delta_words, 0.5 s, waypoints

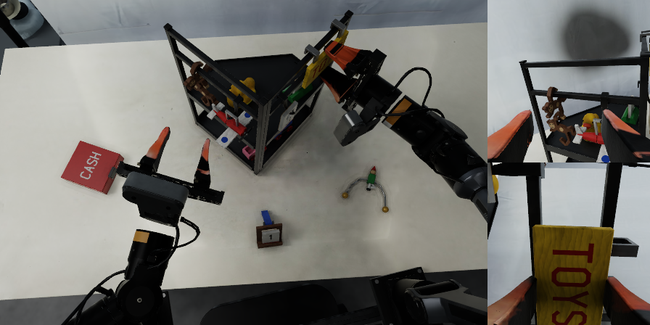R 145 521 357, -73 1 68, -1 -100 0, 60. L -96 512 203, 26 0 97, 95 16 -26, 60. Camera 874, -1 95 31, 100 1 0

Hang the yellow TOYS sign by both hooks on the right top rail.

R left 5 down 12 near 1 tipaway 0 close 6 L tipaway 0 open 1
